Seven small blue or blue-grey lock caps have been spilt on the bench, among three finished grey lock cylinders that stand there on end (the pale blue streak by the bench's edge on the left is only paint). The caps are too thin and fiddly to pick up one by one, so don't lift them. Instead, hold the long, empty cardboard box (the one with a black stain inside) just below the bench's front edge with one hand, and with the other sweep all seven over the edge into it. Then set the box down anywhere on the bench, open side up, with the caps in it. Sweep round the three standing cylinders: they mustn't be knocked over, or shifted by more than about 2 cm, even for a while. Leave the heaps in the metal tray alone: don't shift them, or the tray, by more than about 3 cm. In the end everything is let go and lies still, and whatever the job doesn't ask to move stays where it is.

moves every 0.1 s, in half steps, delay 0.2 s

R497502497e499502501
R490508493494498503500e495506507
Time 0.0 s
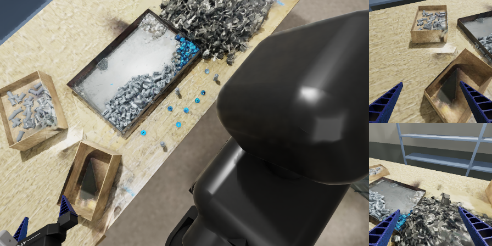C577 R536605385408528527527498596104e639606318 L405637224459558570586500550103e488602141

R478514485487494504500e491514514
R466522477481492503500e486520523
R455528468477490505500e482524528
R445532455471486504500e476530533
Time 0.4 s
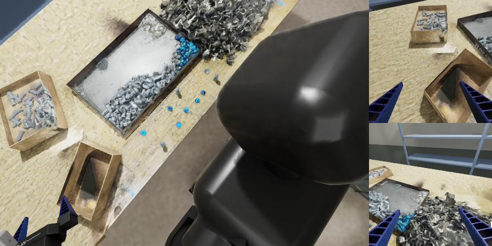C577 R533607383407528523525504597104e637608319 L405637224459558570586500550103e488602141

R436536445469482501500e470532541
R429536435467480500500e464532547
R424536423465476497500e457532550
R422536412464474493500e449530554
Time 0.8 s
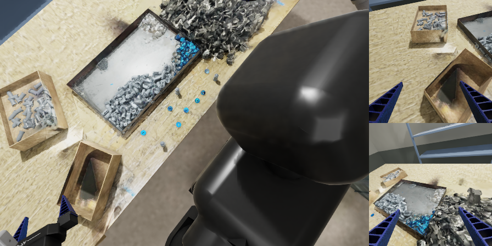C577 R522614374405529508516526595104e632614326 L405637224459558570586500550103e488602141

R422534403464474490500e442526556
R427534393467472484500e437522555
R434534387470470479500e431514558
R443534384474470475500e427506556
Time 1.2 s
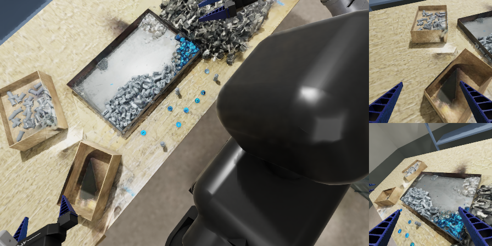C577 R507622356407533483502550586104e622619337 L405637224459558570586500550103e488602141

R454538385477472469500e425498555
R468540388483474464500e423488552
R482542397490476460500e421480548
R493544409496480457500e423472543
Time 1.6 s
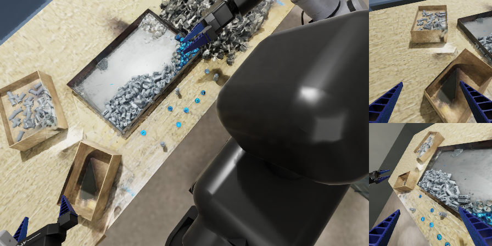C577 R496630332421545459499567575104e607620348 L405637224459558570586500550103e488602141

R505548425503486456500e426464538
R514550441509490457500e429458532
R522548458513494455500e432452527
R526546479520500457500e437448523
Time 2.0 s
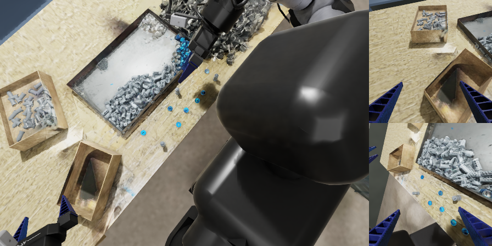C577 R495639315444565450512567573104e591614357 L405637224459558570586500550103e488602141

R530542497526504460500e443444517
R531538510527508462500e449444512
R530532524528512466500e456442508
R530526535531516472500e466444504
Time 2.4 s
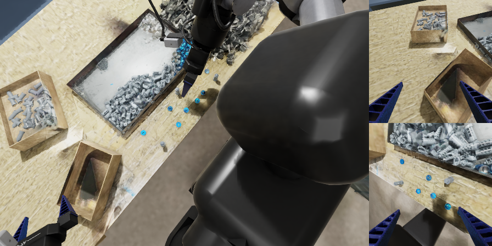C577 R500648311466586461532549581104e579604361 L405637224459558570586500550103e488602141

R529520544532518476500e472448502
R528512545529516479500e475450499
R523506546528516483500e480454496
R519502545526518487500e485460495
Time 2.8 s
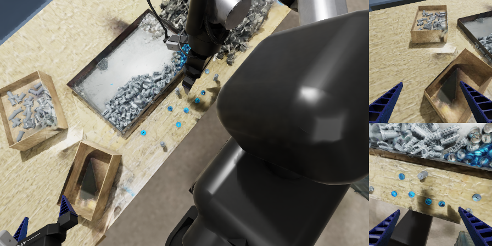C577 R506653318482597484550524583104e571593362 L405637224459558570586500550103e488602141

R518500540523516490500e489466497
R514498533517512492500e493472495
R512498525512508495500e497480497
R506498516507504496500e499490499
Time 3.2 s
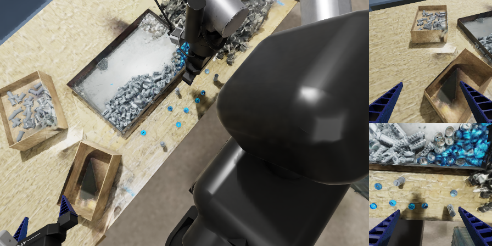C577 R510654327490599502561505579104e568586361 L405637224459558570586500550103e488602141

R504498507e499496499
hold
hold
hold
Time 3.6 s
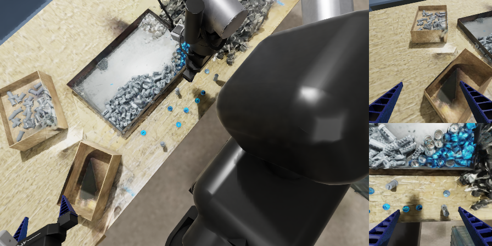C577 R511653329492599506563500577104e567584361 L405637224459558570586500550103e488602141

hold
R500500500500502500460 L503500503505492509460
R500500500500502500460 L507500505509486516460
R500500500500500500460 L521506511516478526460
R500500500500500500460 L523504514521472535471
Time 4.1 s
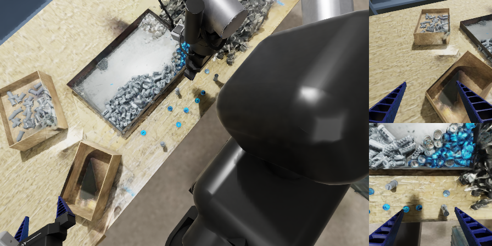C577 R511653329492599507564500577081e567583361 L404637224454554570584503554081e492604140

R500500500500500500460 L537508520525474537483
R500500500500500500469e504486499 L539506522525476537494
R500500500500500500485e504484499 L553508525521488529500
R500500503501500501495 L563510527517500522500
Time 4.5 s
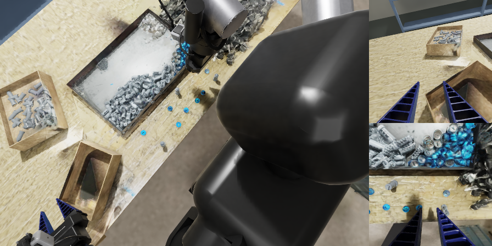C577 R511653329492599507564500577023e567583361 L408638225429529564569514571043e510614141

L546516509504514507500
L531516501495524494500
L521516497486528491500
L520516495486530491500
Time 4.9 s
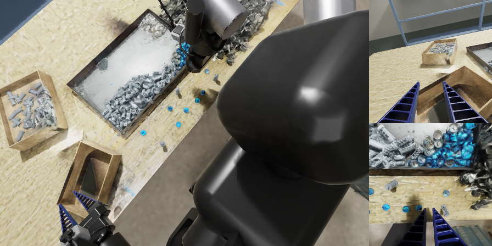C577 R511653329492599507564500577013e568582360 L418639229429514569570516570043e520613144

L520516495485538489500
L522516494482544486500
L522516491479548486500
L520514490479550489500
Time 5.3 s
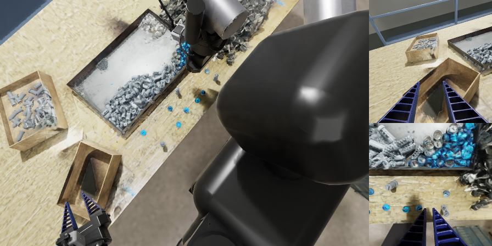C577 R511653329492599507564500577013e568581360 L422640229449525583586515548043e496575142

L517514489481552488500
Re501488499 L516516491481552488500
Re501488499 L515526492482552489500
L516532494482552489500
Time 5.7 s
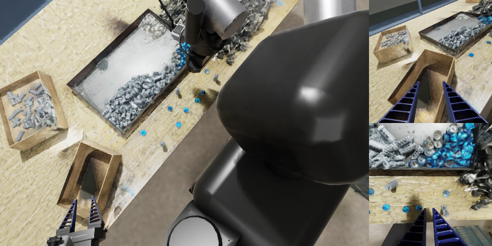C577 R511654329491599507564500577013e568581360 L428643228486540591599509511043e479563152

L510534496486540491500e441540516
L503532497492528494500e454540512
L501518499496514498500
L497504500
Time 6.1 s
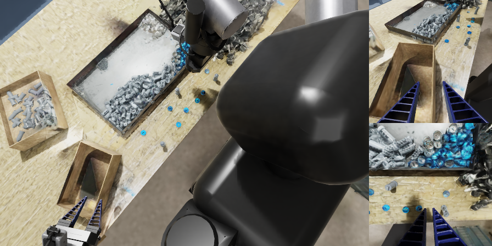C577 R511654329491599507564500577013e568580360 L432650227520549585597501477043e467568157

hold
hold
hold
L503518503500500500491
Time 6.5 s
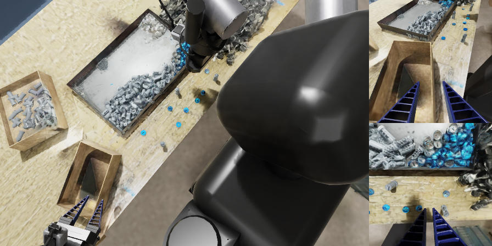C577 R511653329492599507564500577013e568580360 L432651227523550583596500473043e464571157

L505536506500500500491
L507544505500500497476
L506542503500500497480
L501528499499500499473
L501512499499500499483
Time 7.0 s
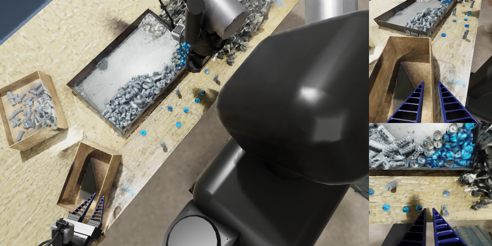C577 R511653329492599507564500577013e568580360 L433657228523550584596500473022e461573159

L499502499500500500495
hold
hold
hold
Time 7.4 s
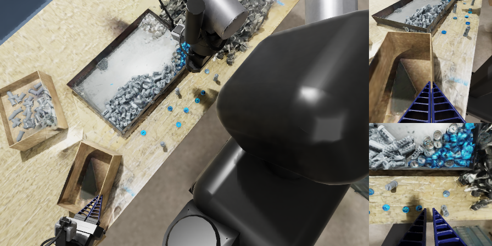C577 R511653329492599507564500577013e568580360 L433659228523550584596500473004e460574159

L506478497500502494497
L509452498502504490497
L539438480506512495497
L574442462504522499497
L600464449501524501497
L608478450504522504497
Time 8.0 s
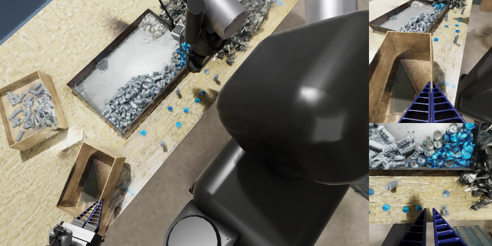C577 R511653329492599507564500577013e568580360 L439651225531547582594496467004e464571157

L617490450503520503497
L617492453501520501497e566478477
L619504464501522501497e558486480
L619516475503524503497
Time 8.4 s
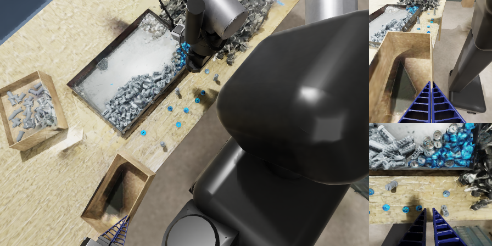C577 R511653329492599507564500577013e568580360 L461647214543548577587499452004e475564153

L612538501501522501497
L602556520500518500497
L582576539499510499497
L560590551496504496497
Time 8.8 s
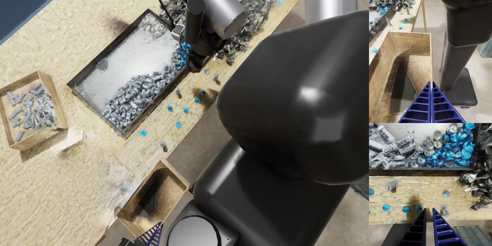C577 R511653329492599507564500577013e568580360 L484653211553549569579502438004e481563151

L550596555496502493497
L549598553496502493497
R500514489 L554592553495502494497
R500530476 L560586559495502494497
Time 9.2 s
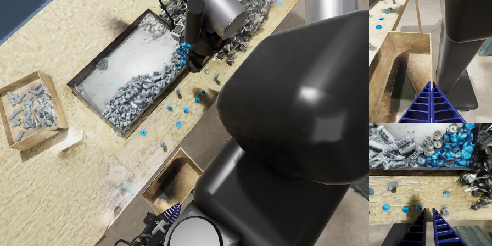C577 R511653329492599507564500577013e568580360 L495673221556550566577499436004e466573156

R502552463501498501500 L557554580496504496497
R503566456e470524500 L552526599497506497497
R507564461501498501500 L539504619503506497497
R507556472 L530500622503506497497
